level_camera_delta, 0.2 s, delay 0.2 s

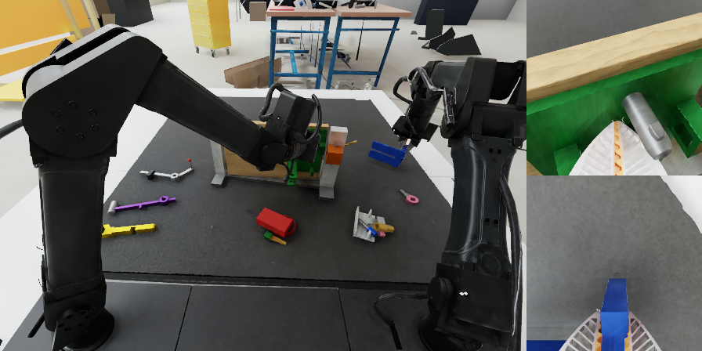R 453 413 624, 16 97 17, 74 -1 -67, 12. L 107 325 522, 41 42 81, 89 1 -46, 0. Camera 487, 0 65 76, 100 0 0

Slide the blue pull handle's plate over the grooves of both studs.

R451450496500475500488
